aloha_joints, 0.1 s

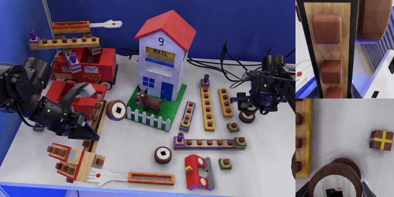R joints -8 137 123 -51 -3 -7, 561 -378 59, 40 -1 -92, -2 -100 0, 51. L joints -12 106 93 -62 43 12, 364 106 185, 0 -71 -71, -51 -61 61, 31. Camera 8 -6 701, 68 -4 -73, -2 -100 3
[-0.209, 1.859, 1.631, -1.085, 0.746, 0.218, 0.37, -0.136, 2.391, 2.141, -0.882, -0.061, -0.129, 0.60]

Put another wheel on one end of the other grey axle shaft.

[-0.209, 1.859, 1.631, -1.085, 0.746, 0.218, 0.00, -0.042, 2.286, 2.007, -0.767, -0.083, -0.167, 0.11]
